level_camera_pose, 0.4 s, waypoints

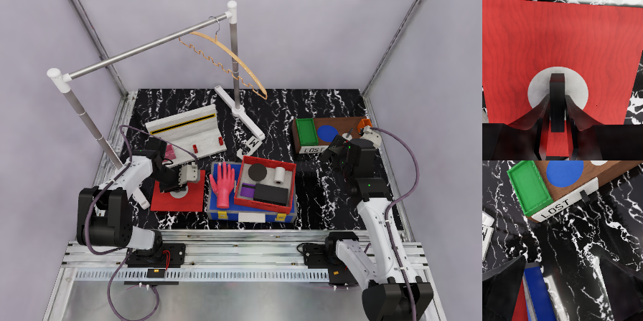R 322 752 444, 16 56 81, 89 27 -37, 86. L -235 903 405, 46 89 6, 4 4 -100, 14. Camera 947, 0 86 50, 100 0 0
R580688361516556581589527463086 L441726351546589506504504400014

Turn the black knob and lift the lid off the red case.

L443727348549587502505500400000
